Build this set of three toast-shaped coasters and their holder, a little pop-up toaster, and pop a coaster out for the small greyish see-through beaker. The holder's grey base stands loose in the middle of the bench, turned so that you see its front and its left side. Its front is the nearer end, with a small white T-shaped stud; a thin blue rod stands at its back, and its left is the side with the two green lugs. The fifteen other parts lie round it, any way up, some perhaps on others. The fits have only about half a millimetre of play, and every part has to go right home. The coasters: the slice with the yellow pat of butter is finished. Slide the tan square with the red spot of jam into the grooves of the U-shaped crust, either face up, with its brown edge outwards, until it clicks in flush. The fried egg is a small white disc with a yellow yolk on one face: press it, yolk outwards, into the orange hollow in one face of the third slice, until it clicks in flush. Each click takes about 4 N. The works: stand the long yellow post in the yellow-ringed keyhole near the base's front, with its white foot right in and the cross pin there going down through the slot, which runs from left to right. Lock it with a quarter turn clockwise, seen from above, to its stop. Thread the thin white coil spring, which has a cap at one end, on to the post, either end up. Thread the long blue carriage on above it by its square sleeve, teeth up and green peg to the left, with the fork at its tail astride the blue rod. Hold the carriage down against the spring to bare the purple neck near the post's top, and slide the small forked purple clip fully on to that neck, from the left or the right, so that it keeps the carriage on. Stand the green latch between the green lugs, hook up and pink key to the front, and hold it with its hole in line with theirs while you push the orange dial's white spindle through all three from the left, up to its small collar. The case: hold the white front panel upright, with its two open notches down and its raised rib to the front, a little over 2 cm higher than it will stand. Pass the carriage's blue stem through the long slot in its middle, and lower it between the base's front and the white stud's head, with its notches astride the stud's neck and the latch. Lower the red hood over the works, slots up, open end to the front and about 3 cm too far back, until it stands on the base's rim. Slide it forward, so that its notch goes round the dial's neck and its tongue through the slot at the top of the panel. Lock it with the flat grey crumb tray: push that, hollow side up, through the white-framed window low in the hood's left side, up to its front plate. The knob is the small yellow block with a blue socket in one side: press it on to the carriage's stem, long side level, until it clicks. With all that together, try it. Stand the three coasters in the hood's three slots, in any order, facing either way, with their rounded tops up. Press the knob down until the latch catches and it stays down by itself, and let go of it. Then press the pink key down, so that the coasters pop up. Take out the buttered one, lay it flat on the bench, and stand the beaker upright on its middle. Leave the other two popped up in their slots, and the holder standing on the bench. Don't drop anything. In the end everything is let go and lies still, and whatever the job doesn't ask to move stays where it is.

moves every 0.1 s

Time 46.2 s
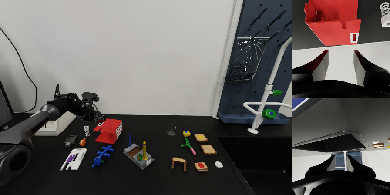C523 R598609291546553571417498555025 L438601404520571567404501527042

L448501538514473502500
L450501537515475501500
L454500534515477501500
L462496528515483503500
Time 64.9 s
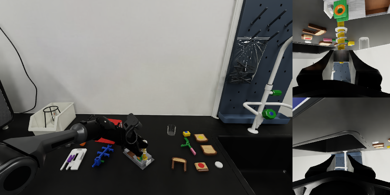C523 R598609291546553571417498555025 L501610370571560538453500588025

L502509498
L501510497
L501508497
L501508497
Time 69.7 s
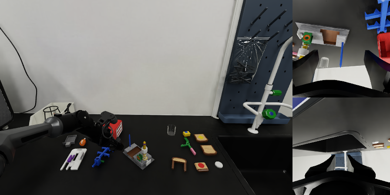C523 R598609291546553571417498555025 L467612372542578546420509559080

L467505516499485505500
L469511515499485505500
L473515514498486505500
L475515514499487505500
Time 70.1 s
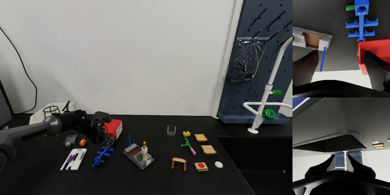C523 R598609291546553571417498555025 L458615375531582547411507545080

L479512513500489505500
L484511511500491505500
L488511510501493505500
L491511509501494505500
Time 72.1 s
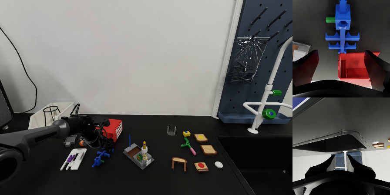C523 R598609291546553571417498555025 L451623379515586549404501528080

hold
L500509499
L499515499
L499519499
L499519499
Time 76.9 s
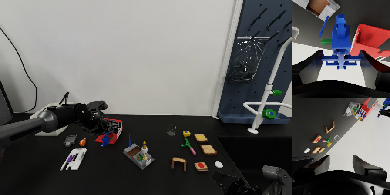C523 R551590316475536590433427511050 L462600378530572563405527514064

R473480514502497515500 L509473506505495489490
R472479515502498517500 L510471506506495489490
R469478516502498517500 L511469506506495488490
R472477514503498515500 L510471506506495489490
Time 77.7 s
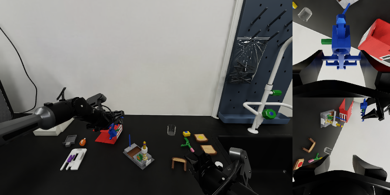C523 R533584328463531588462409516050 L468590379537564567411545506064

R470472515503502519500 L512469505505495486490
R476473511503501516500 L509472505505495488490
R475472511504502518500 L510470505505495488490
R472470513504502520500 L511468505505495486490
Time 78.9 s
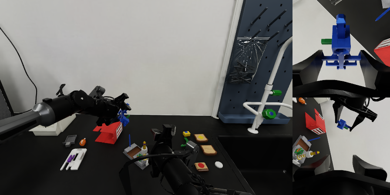C523 R506577345465511593525405521050 L479576379549550572434575493064

R479462505506505526500 L509470504501494483490
R487464500507503518500 L505474504502495487490
R489464499508500513500 L504476504503497490490
R489463499508499509500 L504477504504498492490
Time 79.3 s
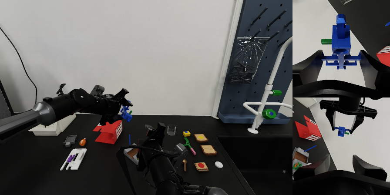C523 R501576348471505595543411518050 L481573380551546572443581488064

R487462499508498508500 L504476504505498493490
R488462497508497506500 L504478504505498494490
R491462495508497505500 L503479504505498495490
R492462494508497505500 L502480504504498495490
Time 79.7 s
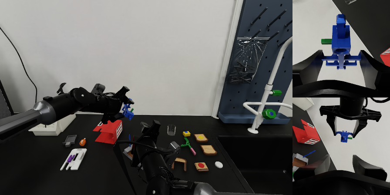C523 R497575351471503596546413517050 L483571380552544573445583489064

R493462494508497505500 L502481504504498495490
R493462494509497505500 L502481504504498495490
R493461494509497505500 L502482504504498495490
R495461492508497505500 L501483504504498496490
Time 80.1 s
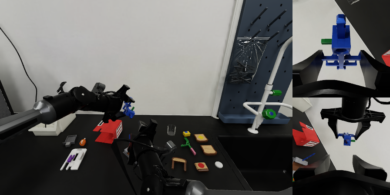C523 R495575352472502596549414516050 L484569380553543573447584489064

R497461490508496504500 L500484504504498496490
R499462489508496503500 L499485504504498496490
R500463489508497503500 L499486504504499497490
R500463489508497503500 L499486504504499497490
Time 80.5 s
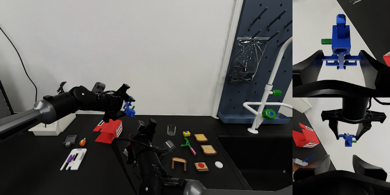C523 R494574352472501596549415516050 L484568380553541574449585489064

R500463489508496502500 L498488503503499498490
R501465490507497502500 L498492503
R501471492506497502500 L498495502
R501484495503498501500 L498498501
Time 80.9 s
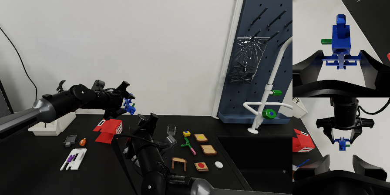C523 R494566350469495595551415512050 L485566381553539575450586491064

R500494498
hold
R500502500
R500502500
R500502500
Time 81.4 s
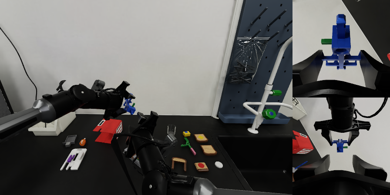C523 R494565350469494595551415511050 L485566381553539575450586491064

R500502500
R500502501
hold
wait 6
R499500511500501500500
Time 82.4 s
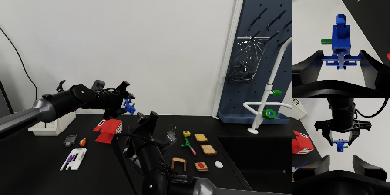C523 R494565350468494595551415512050 L485566381553539575450586491064

R497499522499502500500
R495499527
R493501526
R493502521
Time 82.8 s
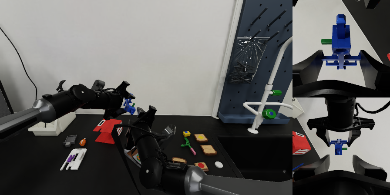C523 R493564358470495595551415511050 L485566381553539575450586491064

R493501517
R493500515
R494499514
R495499513
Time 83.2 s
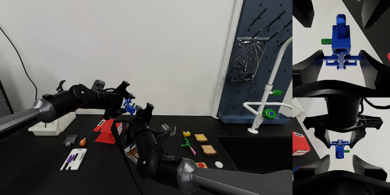C523 R492565363470495595551415512050 L485566381553539575450586491064

R495498511
R495497509
R495497508
R496497508
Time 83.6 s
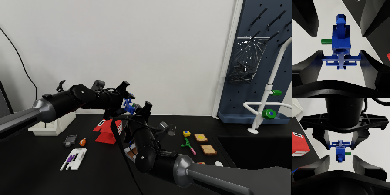C523 R491565366470496595551415512050 L485566381553539575450586491064

R496497509
R497496506
R497496503
R498496501
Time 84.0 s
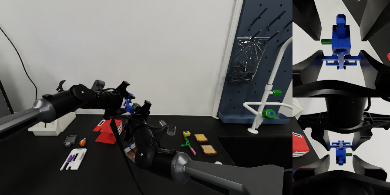C523 R490565368470496595551415512050 L485566381553539575450586491064

R498496500
R499496500
R499496500
R499496500
R499497500
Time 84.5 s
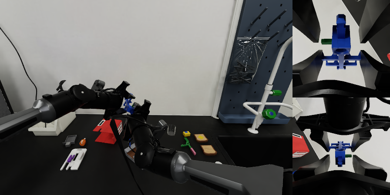C523 R490564368470496595551415512050 L485566381553539575450586491064

hold
hold
hold
R500500500500501500460
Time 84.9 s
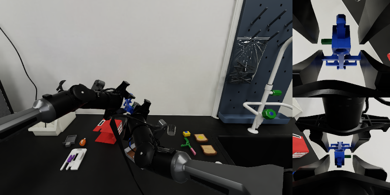C523 R490564368470495595551415512043 L485566381553539575450586491064

R500500500500501500460
R500501500500501500464
R502499500501501501481
R502499500501501501481
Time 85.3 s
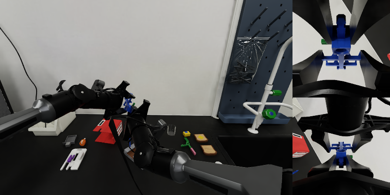C523 R489564368470496595550414512020 L485565381553539575450586491064

R502499500500501501481
hold
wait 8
L500500500500500500514
L500500500500500500514
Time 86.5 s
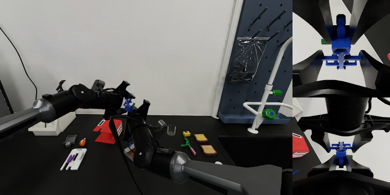C523 R490564368471495595551415512020 L485565381554539575450586491070

L500500500500500500512
hold
R498501499
R498501499
R498501499
R498500499
R498501499
R498501499
R498500499
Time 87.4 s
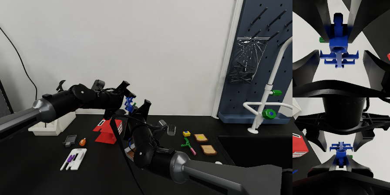C523 R490564369471495596552415511020 L485565381554539575450586491077

hold
hold
hold
hold
L495497494
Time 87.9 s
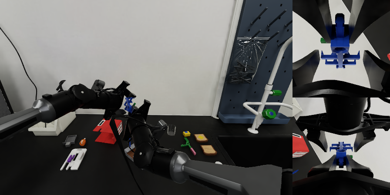C523 R490564368471496596551415512020 L485565380553539575450586491077

L489494488
R499499499 L485491483
R497500498501499500490 L484489482
R497500498 L487492483501500501500
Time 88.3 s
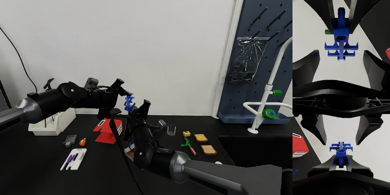C523 R490564368470495595551415511020 L480561376553538576450586492077

R498500498 L489496484502500503500
R498501499503499495490 L490501488504499506460
R499501499505499490490 L490504492507498508460
R498501498508498484490 L486508496509496510468
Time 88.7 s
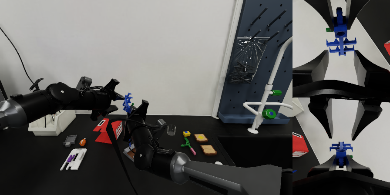C523 R488564368468494595544411509020 L476560371550536579446584495039

R499502498510499480490 L483511499509496512488
R500503499510499479490 L481514500508495512500
R502503499511499479490 L478516500508495513500
R504504500511499479490 L475520501507495513500
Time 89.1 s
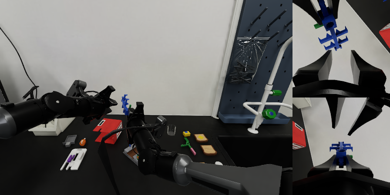C523 R487566367463493592521402501020 L469564370542534584437578499032

R505505500511499479490 L473522501507494514500
R506507501510499479490 L471524502506494515500
R507507501510500480490 L468525504505494514500
R508508502510500480490 L466527504504494515500
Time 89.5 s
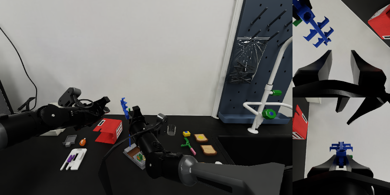C523 R487568367458493590499400492020 L461569369534534588428570500032

R509509502511500480490 L466528504504494515500
R510509503511500481490 L466529504504494515500
R511510503510500481490 L466530505504494516500
R512509504511500482490 L466531505503495515500
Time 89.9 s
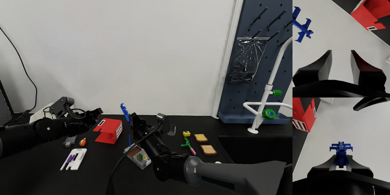C523 R488573366453496588474405482020 L450578369523535591420560497032

R513510504511500482490 L467530505502495515500
R514510504511500482490 L468531505501496515500
R514510505511500482490 L468533505501496515500
R514510505511500483490 L468536505500497516500
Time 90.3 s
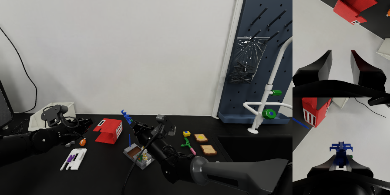C523 R490579366448500585449420469020 L438586369512535593413548493032

R515510506511499483490 L469539506499497516500
R515510506511499484490 L470539506499498516500
R514511506511499484490 L471539506499498516500
R514511507511498485490 L471539505499499516500
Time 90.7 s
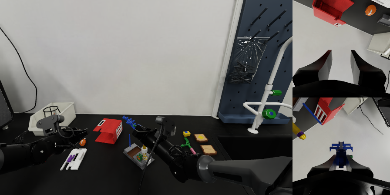C523 R493583367444504582434439457020 L428596370503537593407536489032

R513512507511498485490 L472539505498499516500
R513512507511498485490 L473539504498500516500
R512512507511498486490 L475538504499501516500
R509508507508499493490 L484529503499502512500
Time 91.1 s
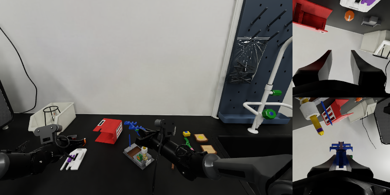C523 R495588367439507579425462446020 L419606370496539592403522487032

R509507507507499495490 L487527503499502511500
R508505507506499496490 L489525503499503510500
R509505507506499495490 L490526503499503510500
R508504507507499495490 L493525502500504510500
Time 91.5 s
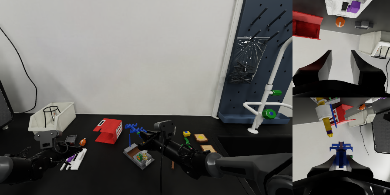C523 R496591366436510576424477439020 L415612371494539592402513488032

R507502507507499496490 L494522502500504509500
R506501507506500498490 L496519502500504508500
R506499507505500500490 L497516501500503507500
R505497508505500500490 L499515501500504506500
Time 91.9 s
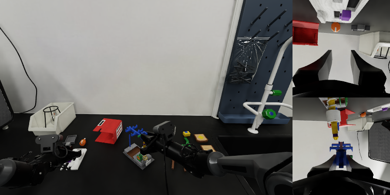C523 R497593366433511574426491434020 L413616371494538592401507490032

R505496508506499499490 L499516501500504506500
R504495509507499498490 L500517501500504506500
R504495509506500501490 L501515500500504506500
R504494508503502504490 L501511500500503504500
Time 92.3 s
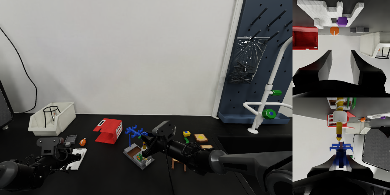C523 R497594366430512571429504430020 L413618371494537593400502493032

R504494508500503507490 L501508500500502503500
R504494509498504509490 L502508500
R504493509498504509490 L502508500
R505493509498504509490 L501508500
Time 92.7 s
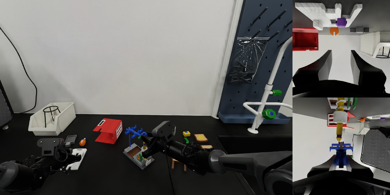C523 R497594366430511571430505429020 L413619371494537593400501493032

R505494509498504508490 L501507500
R505495507498503507490 L501504500
R503496505498503505490
R501498502499501503490
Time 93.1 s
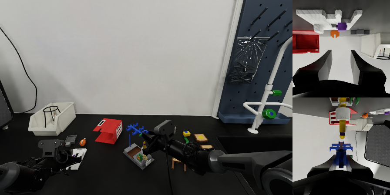C523 R498592368432508573427500432020 L413620371495537593400500494032

R500499501
hold
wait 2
R498503499
R497506498
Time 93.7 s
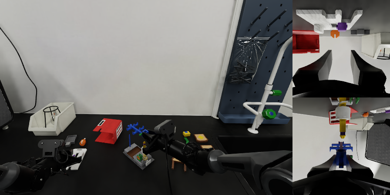C523 R498592368432508573427498432020 L413620371495537593400500494032

R497508498
R497510498499500499490
R496511497
R496512497
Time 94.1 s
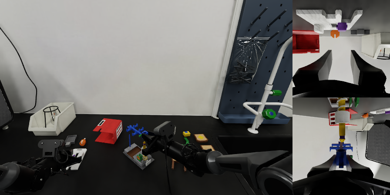C523 R498594368432508573427498432020 L413620371495537593400500494032

R497510497
R498507497
R498505496
R498504496
R498504496
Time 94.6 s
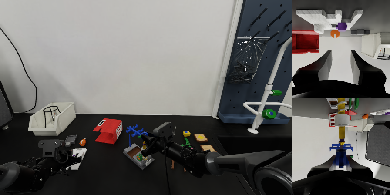C523 R497596368432508573427498432020 L413620371495537593400500494032

R499504496
R499503497
R499502498
hold
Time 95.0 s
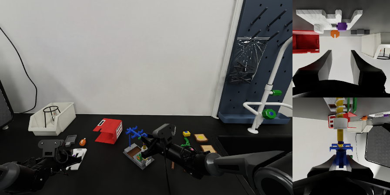C523 R497597368432509573427498432020 L413620371495537593400500494032

hold
hold
R500502500
R500504500
R500504500
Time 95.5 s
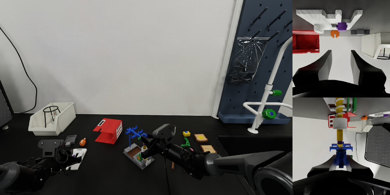C523 R497597367432509573427498432020 L413620371495537593400500494032

R500504500
R500504500
R500503501
R500502501
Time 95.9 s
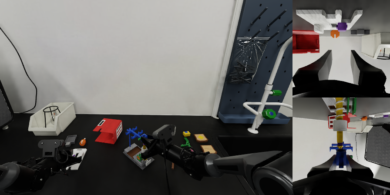C523 R497598367432509573427498432020 L413620371495537593400500494032

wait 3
R502500501
R503501501
R503503501
R503504501
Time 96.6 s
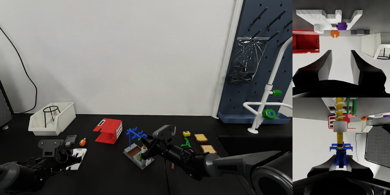C523 R497598367432509572427498432020 L413620371495537593400500494032

R503505501
R503505501
R503505501
R503505501
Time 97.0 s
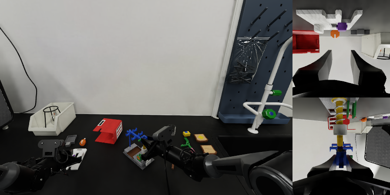C523 R497599367431509572427498431020 L413620371495537593400500494032

R503505501
R503505501
R503504501
R503502501
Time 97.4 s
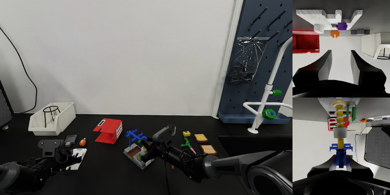C523 R497601367431509572428498431020 L413620371495537593400500494032

R503501501
R503500501
R503500501
R503500501
R502500501
hold
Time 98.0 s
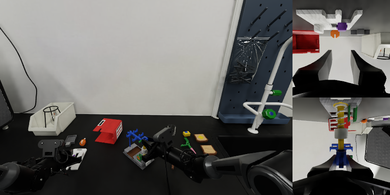C523 R498601368432509572427498432020 L413620371495537593400500494032

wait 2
R500501500
R499502500
R499503500
R499504500
R499505500
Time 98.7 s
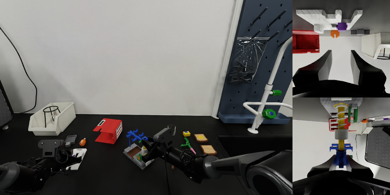C523 R498602368432509573427498432020 L413620371495537593400500494032

R499505499
R498505499
R498505499
R498505499
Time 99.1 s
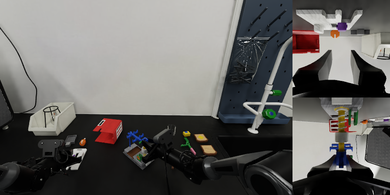C523 R498603368432509573427498432020 L413620371495537593400500494032

R498505498
R498506498
R497506498
R497507499
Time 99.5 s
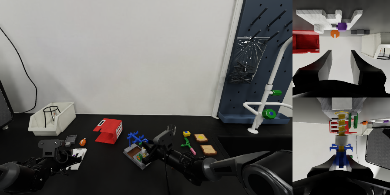C523 R498604368432509573427498432020 L413620371495537593400500494032

R497508499
R497508499
R498509498
R498509498499499498490
